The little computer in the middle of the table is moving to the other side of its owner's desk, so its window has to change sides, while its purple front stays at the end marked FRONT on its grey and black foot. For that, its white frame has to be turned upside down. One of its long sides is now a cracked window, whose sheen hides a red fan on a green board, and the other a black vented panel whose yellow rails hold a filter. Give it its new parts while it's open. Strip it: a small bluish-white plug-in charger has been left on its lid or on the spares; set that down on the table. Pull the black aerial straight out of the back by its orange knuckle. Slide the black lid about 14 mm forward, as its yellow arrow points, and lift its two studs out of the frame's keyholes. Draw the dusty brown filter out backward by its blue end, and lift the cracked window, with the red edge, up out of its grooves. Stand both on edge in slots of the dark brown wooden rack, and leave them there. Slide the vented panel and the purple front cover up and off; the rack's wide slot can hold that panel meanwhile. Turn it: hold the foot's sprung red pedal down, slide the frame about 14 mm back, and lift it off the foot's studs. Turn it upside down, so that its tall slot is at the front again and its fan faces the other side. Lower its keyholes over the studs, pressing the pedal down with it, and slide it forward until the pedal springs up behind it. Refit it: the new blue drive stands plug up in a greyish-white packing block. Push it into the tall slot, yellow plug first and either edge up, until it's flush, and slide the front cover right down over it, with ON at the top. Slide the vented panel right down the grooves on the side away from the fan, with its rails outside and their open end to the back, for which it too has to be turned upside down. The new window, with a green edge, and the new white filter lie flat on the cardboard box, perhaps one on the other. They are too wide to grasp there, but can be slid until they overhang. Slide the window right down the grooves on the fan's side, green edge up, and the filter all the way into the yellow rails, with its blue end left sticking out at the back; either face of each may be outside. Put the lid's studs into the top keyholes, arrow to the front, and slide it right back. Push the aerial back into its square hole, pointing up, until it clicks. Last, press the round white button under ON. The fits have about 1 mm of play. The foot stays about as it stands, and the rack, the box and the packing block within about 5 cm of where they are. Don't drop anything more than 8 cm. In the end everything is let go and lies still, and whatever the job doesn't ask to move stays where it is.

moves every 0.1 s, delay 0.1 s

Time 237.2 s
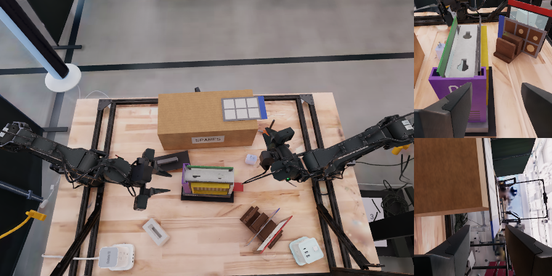C566 R552717357459515590507402520030 L467705303589546495494500400043

R504500507505502498500 L494504497
R504500507505502498500 L495504498
R503500505504502498500 L495503498
R502501505504502498500 L496503498500500499500
R502501505503502498500 L497504498
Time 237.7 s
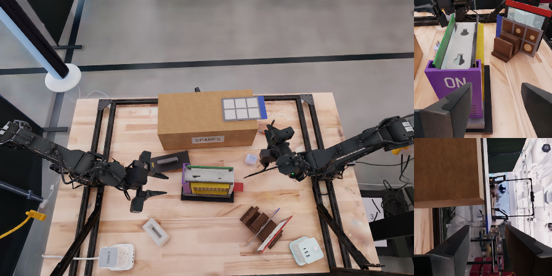C566 R554717360462509592505401512030 L464707302589544494494500400043

R502500504503501498500 L497504499
R502500504503501499500 L497504499
R502500504503502499500 L497504499500500499500
R502500503503501499500 L498504499
R502500503502501499500 L498503499
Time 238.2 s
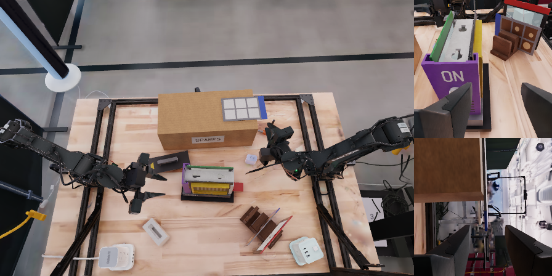C566 R555717362465505593503400507030 L463708301590543494494500400043

R502500504503501499500 L498504499
R501501504503501498500 L498504499
R502499504503501498500 L498504499
R502500504503501498500 L498504499499500499500
R502500504503501499500 L498504499
